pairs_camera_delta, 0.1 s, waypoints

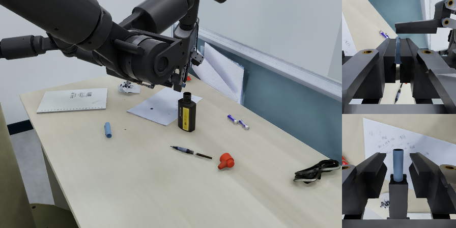R 28 -94 989, -5 62 78, -37 72 -59, 28. L -8 -99 1004, 92 32 -21, 4 -62 -79, 3. Camera 511, 0 -87 -50

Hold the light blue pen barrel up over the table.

R: position x=+0 y=-9 z=-20 rotation rx=-0.5 ry=-3.6 rz=-4.2 grip=+22 | L: position x=-22 y=-9 z=+3 rotation rx=+0.1 ry=+0.0 rz=+0.1 grip=-3
